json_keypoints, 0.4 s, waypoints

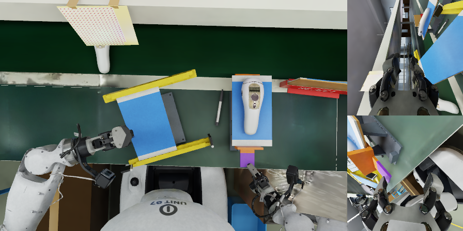R 113 -290 55, 56 32 -77, -66 -39 -64, 102. L 261 123 261, 28 -96 0, 0 0 -100, 26. Camera 298 -12 962, 3 1 -100, 0 -100 -1
{"right": {"points": [46.1, -328.7, 147.0, 153.7, -266.8, 94.5, 72.8, -314.0, 15.7]}, "left": {"points": [227.0, 237.7, 260.5, 260.5, 122.5, 237.7, 260.7, 122.6, 283.8]}}

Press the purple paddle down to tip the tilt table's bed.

{"right": {"points": [48.7, -328.4, 118.9, 156.7, -266.4, 66.8, 75.2, -314.0, -12.6]}, "left": {"points": [226.9, 237.5, 260.7, 260.4, 122.3, 237.3, 260.7, 122.4, 284.3]}}
